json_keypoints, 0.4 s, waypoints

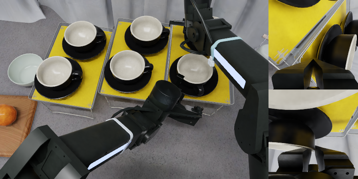R 650 -220 200, 72 -27 -64, 29 95 -8, 7. L 429 -135 149, 63 -51 -59, 45 -38 81, 0. Camera 149 -9 752, 43 1 -90, -2 -100 -2
{"right": {"points": [563.6, -187.6, 276.3, 645.9, -233.0, 200.6, 653.8, -207.0, 198.5]}, "left": {"points": [353.6, -74.4, 219.0, 433.9, -139.0, 156.8, 424.9, -131.4, 140.6]}}

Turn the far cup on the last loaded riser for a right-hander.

{"right": {"points": [534.0, -225.5, 280.9, 627.4, -219.2, 205.3, 622.7, -199.8, 203.8]}, "left": {"points": [350.9, -74.3, 214.2, 429.1, -138.6, 149.1, 419.8, -130.7, 133.2]}}
